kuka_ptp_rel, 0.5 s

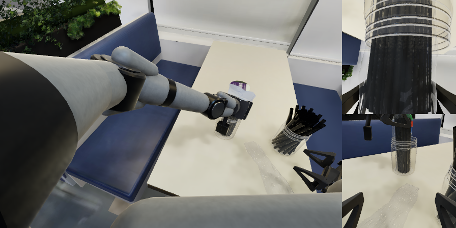R joints 42 26 49 -104 38 -11 -86, 333 -388 131, 74 67 -8, 67 -74 -1, 89. L joints -67 -4 -97 -67 -85 6 -26, 552 -212 187, 66 -52 -54, 60 80 -4, 70. Torso joints 670. Base. Camera 64 58 648, 69 -1 -72, -2 -100 0

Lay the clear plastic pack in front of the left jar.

R: PTP_REL {A1 2.24, A2 -0.03, A3 -2.59, A4 -5.69, A5 -2.50, A6 0.77, A7 8.93}
R: GRIP(68.9)
L: PTP_REL {A1 -4.46, A2 4.77, A3 -1.34, A4 -8.22, A5 -2.12, A6 8.66, A7 -3.44}
L: GRIP(70.9)
